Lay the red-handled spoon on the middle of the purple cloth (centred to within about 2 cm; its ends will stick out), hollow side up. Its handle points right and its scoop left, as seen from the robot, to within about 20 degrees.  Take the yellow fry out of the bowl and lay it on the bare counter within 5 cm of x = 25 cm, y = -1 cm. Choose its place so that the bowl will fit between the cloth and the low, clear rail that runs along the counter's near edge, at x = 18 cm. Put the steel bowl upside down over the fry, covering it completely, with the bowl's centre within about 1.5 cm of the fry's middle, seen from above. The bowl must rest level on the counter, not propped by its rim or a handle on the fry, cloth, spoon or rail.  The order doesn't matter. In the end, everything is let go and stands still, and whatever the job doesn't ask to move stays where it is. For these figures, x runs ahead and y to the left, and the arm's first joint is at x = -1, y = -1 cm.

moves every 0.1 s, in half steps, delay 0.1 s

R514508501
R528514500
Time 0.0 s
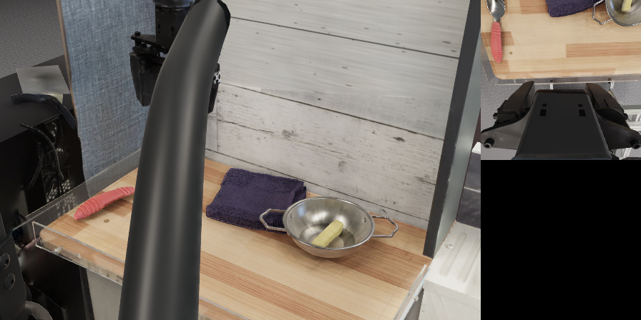C530 R483562381496600492418501558056

R546530501502500500492
R562538502504504498492
R566540497
R568540497502504500493
R570542497502504500493
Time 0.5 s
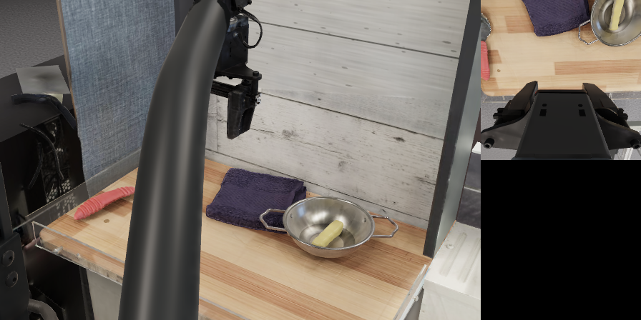C530 R494569382497600496419500558048

R572542497
R550530496500502500500
R550530498502502498493
R560532502504502498494
R566538497
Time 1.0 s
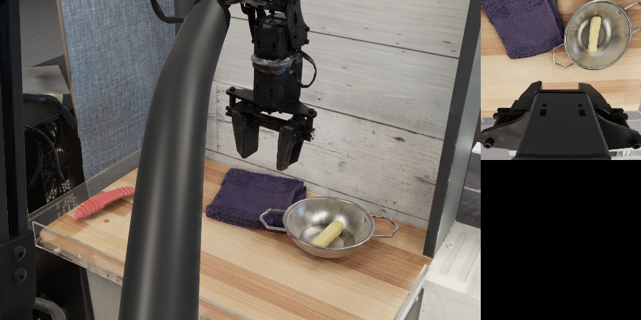C530 R507578382497600497420500560039

R548530497
R538528497502502498495
R532528500502500498495
R530526498
R526522498502500500500
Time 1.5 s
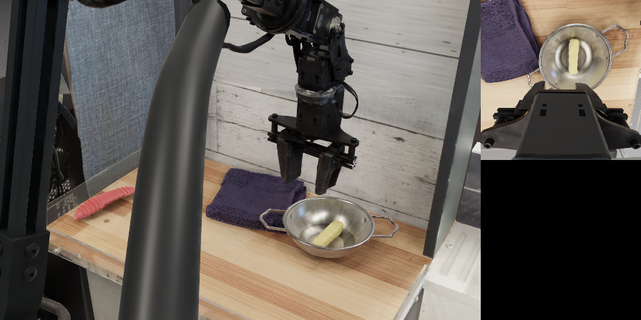C530 R517585383498600498421500561033

R522518498
R518514499
R512510499
R508510497
R508510497
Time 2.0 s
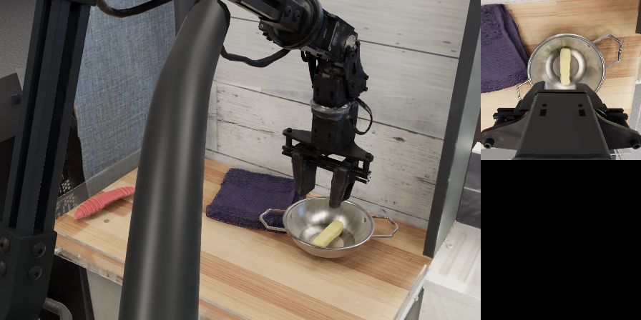C530 R520589383499600499421500561033

R508516499
R508516499
R506510498
R504504498
R504502498
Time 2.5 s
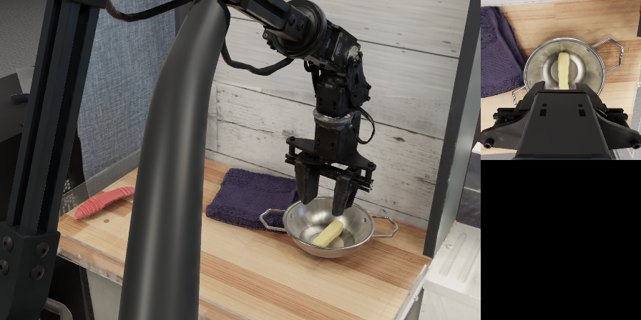C530 R521592383499600499421500561033

hold
R504502498
R504500498
hold
hold
hold
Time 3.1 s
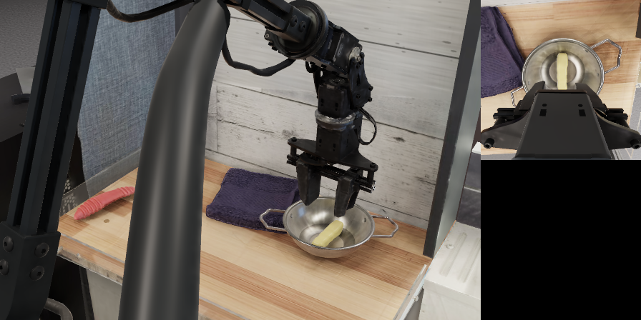C530 R522592383499600499421500561033

hold
R502516500
R502530500
R502526500
R500522500
R502524500
R500524498
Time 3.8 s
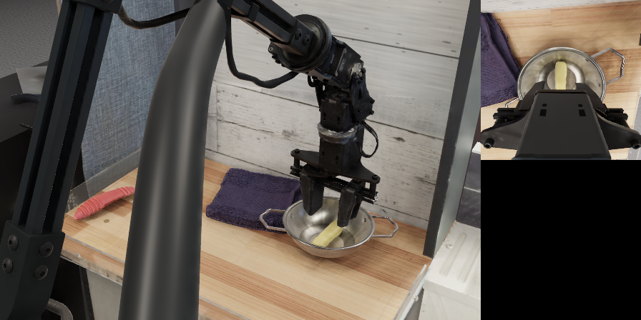C530 R523597384500600500421500561033

R500522498
R500518498
R500514498
R498514498
R500516500
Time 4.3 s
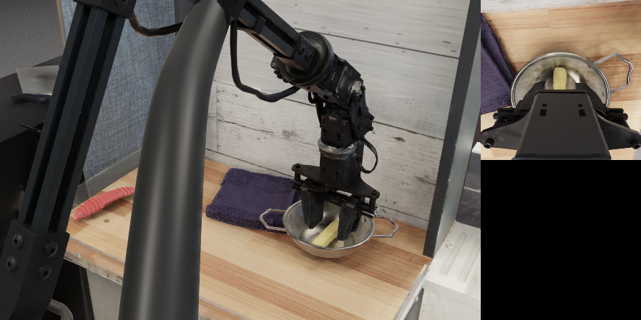C530 R523600384500600500421500561033

R498516498
R498508498500498500467
R498502498500500500467
R498500500500500500482
R498500500500500500488
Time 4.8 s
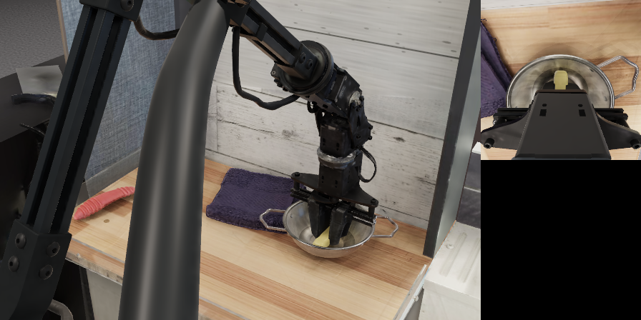C530 R523603384500600500420500560013

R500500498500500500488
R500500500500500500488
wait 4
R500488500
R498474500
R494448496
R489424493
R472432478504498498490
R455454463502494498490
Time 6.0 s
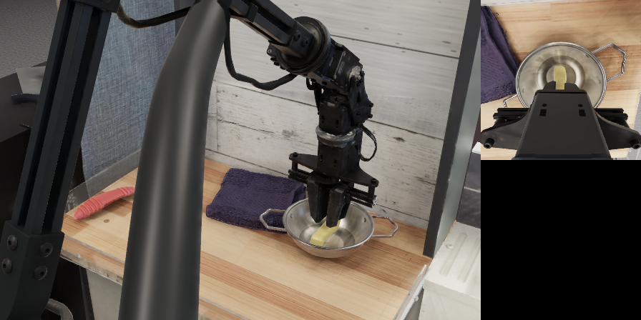C530 R522595382499600499420500560005

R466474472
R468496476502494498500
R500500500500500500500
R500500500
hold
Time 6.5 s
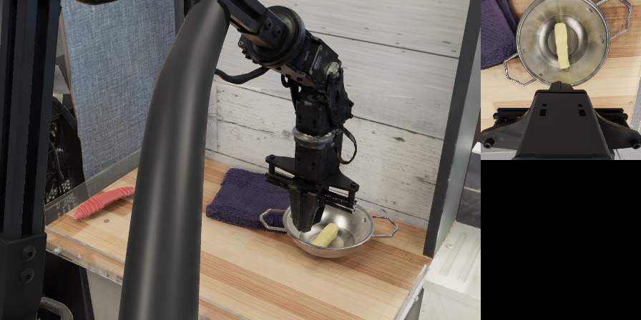C530 R517591376500600500420500560000

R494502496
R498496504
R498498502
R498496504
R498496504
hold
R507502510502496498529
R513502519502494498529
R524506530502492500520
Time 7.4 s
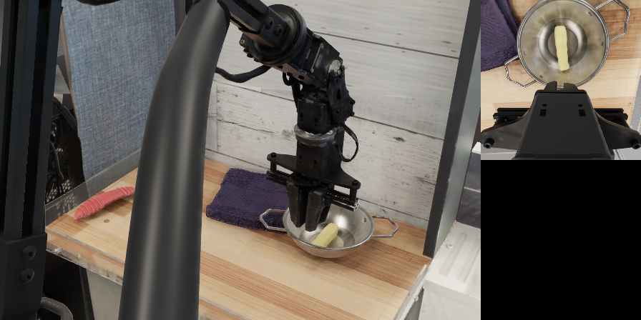C530 R516592375499600499420500560017

R533512538500490500500
R520514523498494500500
R509526511
R507532508498496502500
R507534508
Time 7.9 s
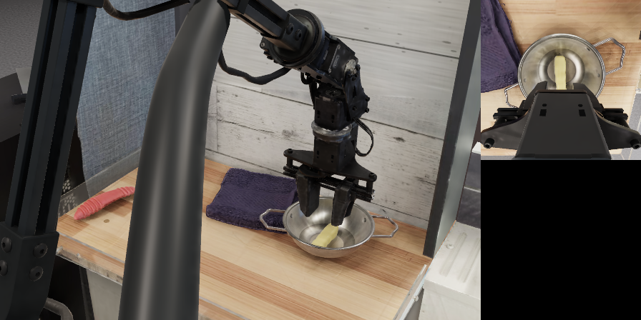C530 R521595381500600500417500555028

R504528504
R502524502
R500522500
R500522500
R500518500
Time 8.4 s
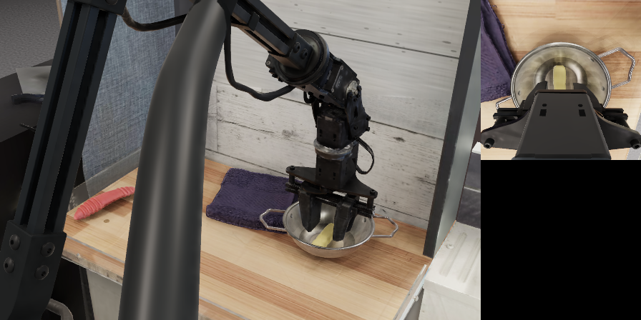C530 R522600382500600500416500555028

R500516500
R500518500
R500514500
R500508500500498500472
R500506500500498500472
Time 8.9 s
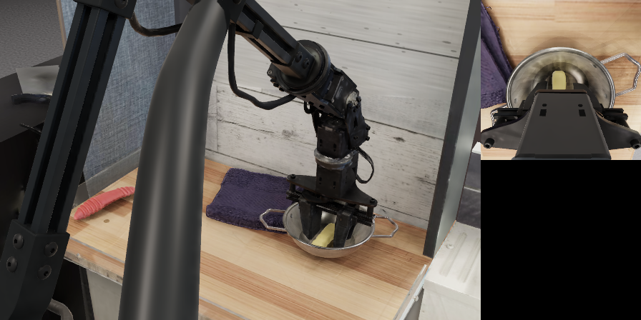C530 R523602383500600500416500554015

R500504500500498500485
R498504500500498500488
R498504498498500500488
R498502500500500500488
R500504498
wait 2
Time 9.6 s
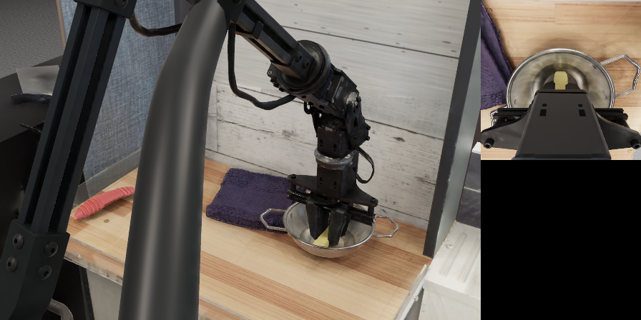C530 R523602383501600501416500554013

hold
R498488500
R500476498
R494450494
R489424493
R476426480
R461446465
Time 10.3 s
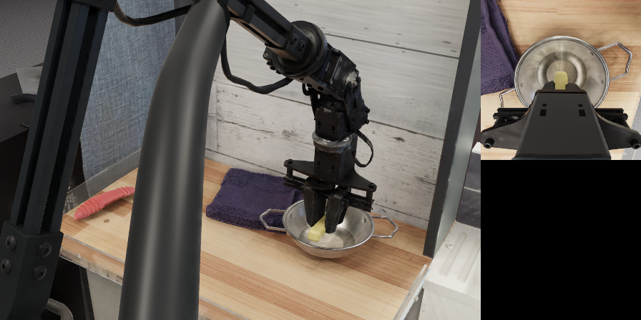C530 R521596381500600499416500554013

R470468474
R470492478
R462512471502502498490
R462516469
R472514480
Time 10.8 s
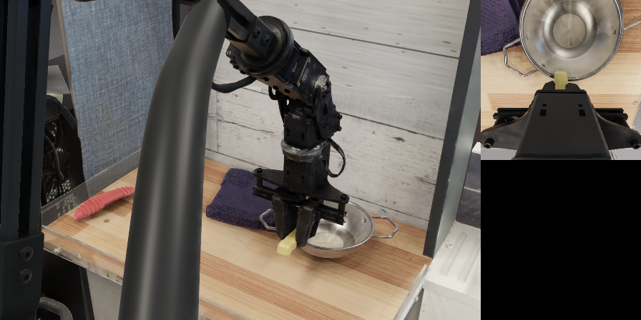C530 R511596370499600498416500555013

R479516485
R483514489
R487510493
R492502499
R496502504
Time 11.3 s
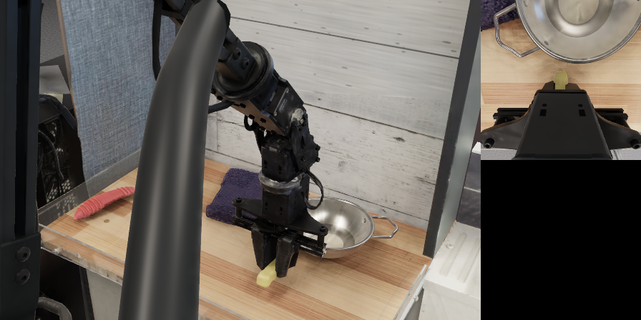C530 R507600367499600498416500554013

R498506506
R498508504
R496510502
R496508502
R496506502
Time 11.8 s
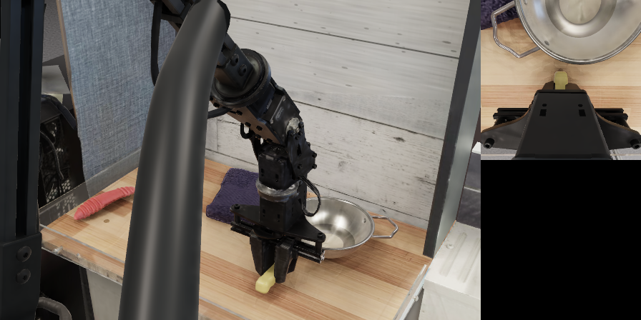C530 R507602367500600500416500554013

R498506504
R498504504500500500516
R498502504500500500516
R498500504500500500513
R498496506
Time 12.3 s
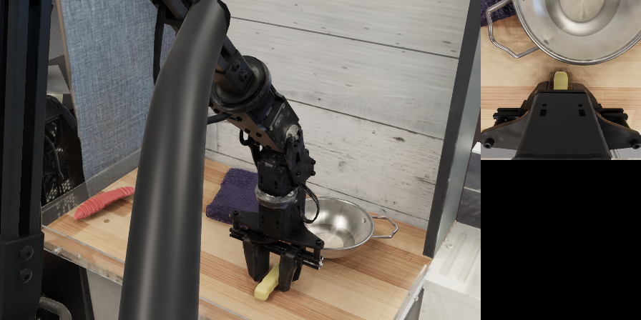C530 R507603367500600499416500554026

R498496506
R498498504
R500498502
hold
R500496504
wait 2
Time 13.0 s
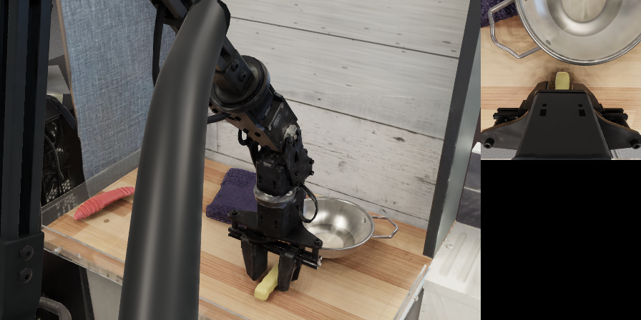C530 R507603367500600499416500554027

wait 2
R500492500
R500484500
R504466502502502500500
R506446502
R522440504512512503500
R539442509521524507500
